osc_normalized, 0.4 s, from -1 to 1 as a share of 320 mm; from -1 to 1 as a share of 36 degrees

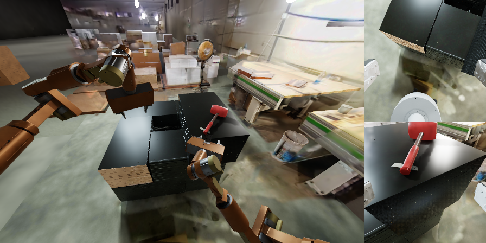R 572 -141 411, 85 -38 -37, -41 -91 0, 84. L 582 213 571, 40 21 -89, 48 -87 1, 84. Base. Camera 116 0 883, 79 0 -61, 0 -100 0

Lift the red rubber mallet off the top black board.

[0.000, 0.000, 0.000, 0.000, 0.000, 0.000, -1.00, 0.000, 0.000, 0.000, 0.000, 0.000, 0.000, -1.00, 0.062, 0.010, -0.016]
